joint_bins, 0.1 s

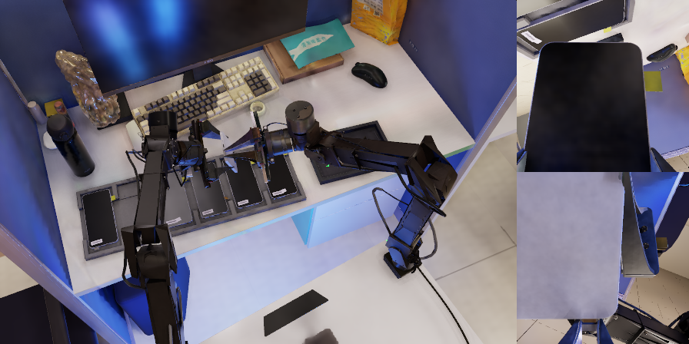R joints 23 89 56 24 -45 152, 358 -10 256, 33 93 -13, -90 27 -34, 11. L joints -22 123 112 -50 50 -100, 404 -24 183, -6 -84 -54, 90 -28 34, 76. Camera -226 225 1209, 45 -24 -86, -48 -88 -1

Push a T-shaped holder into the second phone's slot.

128 128 128 126 131 128 0 128 128 128 128 128 127 180
